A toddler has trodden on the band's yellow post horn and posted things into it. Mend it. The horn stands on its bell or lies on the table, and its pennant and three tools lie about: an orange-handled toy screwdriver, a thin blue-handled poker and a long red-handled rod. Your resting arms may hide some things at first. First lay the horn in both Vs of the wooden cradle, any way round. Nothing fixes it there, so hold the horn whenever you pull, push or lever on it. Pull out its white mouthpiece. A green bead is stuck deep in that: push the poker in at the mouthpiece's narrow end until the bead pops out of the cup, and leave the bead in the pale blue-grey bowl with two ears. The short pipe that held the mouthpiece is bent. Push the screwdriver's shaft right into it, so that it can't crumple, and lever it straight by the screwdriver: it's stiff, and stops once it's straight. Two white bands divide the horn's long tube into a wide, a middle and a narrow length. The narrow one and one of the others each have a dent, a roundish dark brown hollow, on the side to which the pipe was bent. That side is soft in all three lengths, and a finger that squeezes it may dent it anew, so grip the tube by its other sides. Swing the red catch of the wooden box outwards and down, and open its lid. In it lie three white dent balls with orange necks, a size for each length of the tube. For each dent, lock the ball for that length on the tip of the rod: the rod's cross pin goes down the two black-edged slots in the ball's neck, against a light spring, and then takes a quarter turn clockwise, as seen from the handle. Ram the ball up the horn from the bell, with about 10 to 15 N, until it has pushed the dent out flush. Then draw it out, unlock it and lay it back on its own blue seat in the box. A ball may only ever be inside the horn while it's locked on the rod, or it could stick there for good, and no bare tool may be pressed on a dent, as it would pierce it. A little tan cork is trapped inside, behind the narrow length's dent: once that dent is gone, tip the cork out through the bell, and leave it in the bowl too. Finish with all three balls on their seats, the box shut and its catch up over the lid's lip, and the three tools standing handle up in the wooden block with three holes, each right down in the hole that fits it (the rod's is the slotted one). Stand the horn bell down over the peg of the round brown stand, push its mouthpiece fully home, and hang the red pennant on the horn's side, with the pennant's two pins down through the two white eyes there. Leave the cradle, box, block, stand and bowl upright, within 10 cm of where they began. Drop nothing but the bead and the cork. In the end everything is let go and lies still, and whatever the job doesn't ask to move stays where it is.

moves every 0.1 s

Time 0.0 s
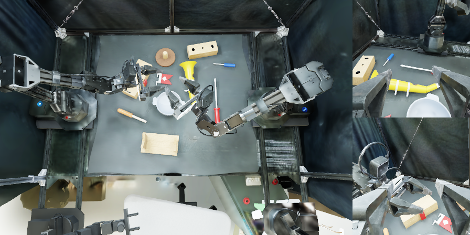C578 R504683322437496577574526562061 L496709336598508518519491402061

R500503507495500496500 L500501495497501505476
R500507513490500492500 L500501491494502510476
R502507520485500490500 L499498485492503514487
R502504523482500490500 L498492482491503516500
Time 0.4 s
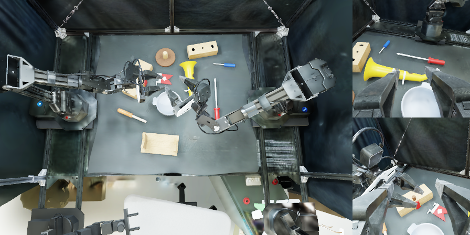C578 R504688326436513576576524560061 L495713332596524515519487403038

R502503521480499491500 L496491479490504517500
R502503519479498491500 L494490478490505517500
R504504518479497492500 L493489478490505517500
R504506517479497493500 L492488479490505517500
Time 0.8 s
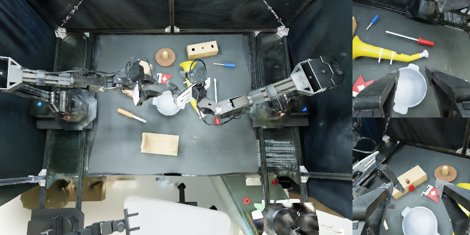C578 R505693332438539568579526556061 L492713325588548505518478404038

R505509517478497493500 L492487478490505517500
R506511517478497493500 L491485479490505517500
R507514517478497494500 L490484478490506517500
R507516517478498495500 L489483478489506517500
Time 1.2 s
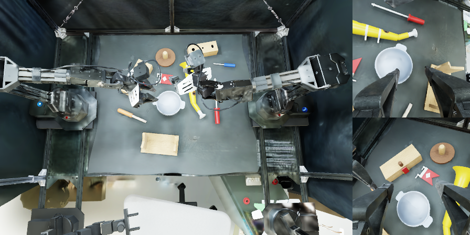C578 R508700338442562553580529552061 L487711317574567493518470406038

R508520516477498495500 L488483479489506517500
R509524516477499495500 L487484480489505517500
R510527515477499495500 L487484481490505517500
R511531513477499495500 L486484483490505518500
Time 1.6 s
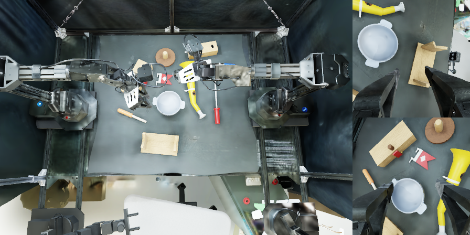C578 R511710343448579533582535546061 L481707309556580478518463409038

R511533512477500496500 L486482484490505518500
R512535511477500495500 L485482485490505518500
R512534511477500495500 L486481486490506517500
R512534512476500496500 L486481486490506517500
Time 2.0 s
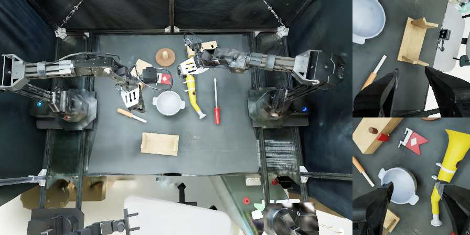C578 R516722348454589509584539539061 L475703303533588465521457412038

R513534512476500496500 L486479487489506517500
R514533513476500497500 L486479487489506517500
R515533512476499498500 L487478487489505517500
R515533512477500499500 L487478488490505517500
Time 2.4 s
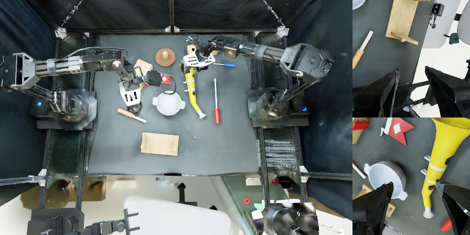C578 R522735352460590484585543530061 L469698298510587452526452416038

R510522508484501501500 L491483492493504511500
R509519506486500502500 L492484493493504509500
R509518504486499502500 L493484494493504509500
R510518505486500502500 L493484495493503509500
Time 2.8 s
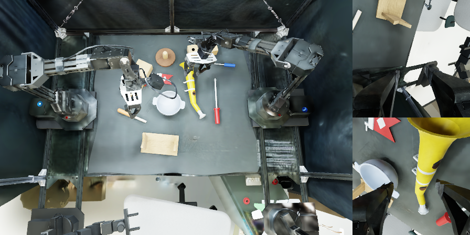C578 R526743354461586467585548524061 L466695295494584446529449419038

R508512506490501502500 L496487497495502506500
R505509504492501503500 L495486497495503506500
R504507503493500503500 L494485496495503507500
R504506502493500503500 L494484497495503508500
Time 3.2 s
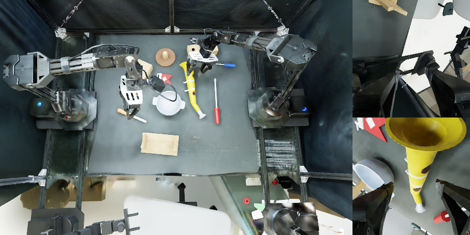C578 R528748356460582459584551519061 L463692294484580442531448420038

R504505503494501502500 L495485497495503506500
R502503503496501502500 L496488499496502504500
R500499502 L497489499496502503500
R499498501 L497488500497502504500
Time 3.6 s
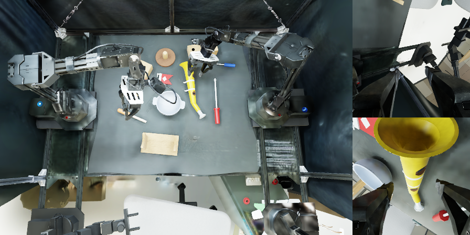C578 R529749356460580456584552517061 L462689293476576439533448421038

R498497501 L496487500496503504500
R498498502 L496488500497502503500
R498498502 L498491500
R499498501 L500493501
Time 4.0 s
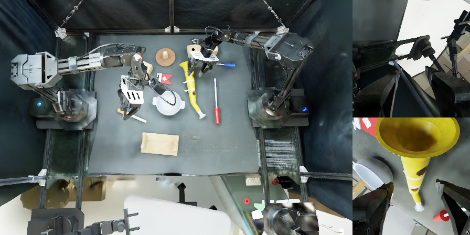C578 R529749356459579455583553517061 L460688293471573438534448422038

L501494500
L501494500
L500495501
L500497501
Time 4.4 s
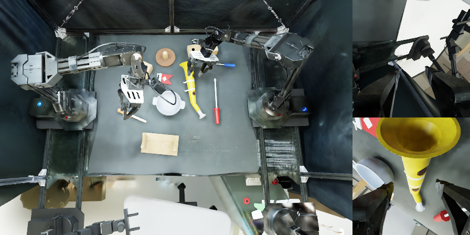C578 R529749356458579455583553517061 L461687293471573438534447422038

L500498501
L499498500
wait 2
R496508498
R492517494
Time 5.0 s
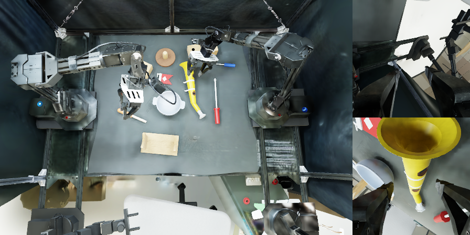C578 R528750357457579456583554516061 L461686293472573438534447422038

R490525492
R489528488500499499500
R490521489
R492515491
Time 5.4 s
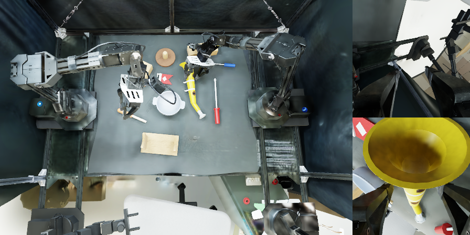C578 R525756355457579457583554517061 L461686293472573438533447422038

R495508493
R497505495
R498504496
R498504496
R499503496
